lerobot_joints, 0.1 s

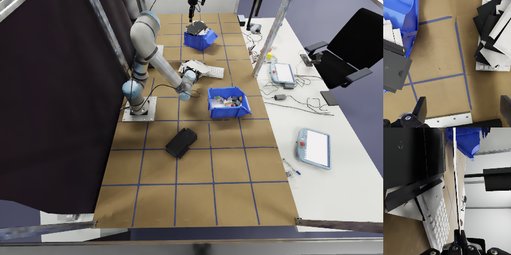R joints 82 -67 124 -29 28 68, 498 -73 102, 54 81 -23, 16 17 97, 1. L joints -88 -84 -91 -100 92 12, 431 261 369, -9 3 -100, -17 -99 -2, 87. Camera 421 -1131 1018, 0 49 -87, 100 -1 -1
{"right_j1.pos": 81.6, "right_j2.pos": -66.9, "right_j3.pos": 123.7, "right_j4.pos": -29.3, "right_j5.pos": 28.2, "right_j6.pos": 67.7, "right_grip.pos": 2, "left_j1.pos": -88.5, "left_j2.pos": -84.5, "left_j3.pos": -91.1, "left_j4.pos": -99.6, "left_j5.pos": 92.1, "left_j6.pos": 11.8, "left_grip.pos": 99}

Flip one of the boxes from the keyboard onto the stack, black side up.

{"right_j1.pos": 81.0, "right_j2.pos": -68.2, "right_j3.pos": 125.5, "right_j4.pos": -33.6, "right_j5.pos": 26.7, "right_j6.pos": 70.6, "right_grip.pos": 0, "left_j1.pos": -88.5, "left_j2.pos": -84.5, "left_j3.pos": -91.1, "left_j4.pos": -99.6, "left_j5.pos": 92.1, "left_j6.pos": 11.8, "left_grip.pos": 99}
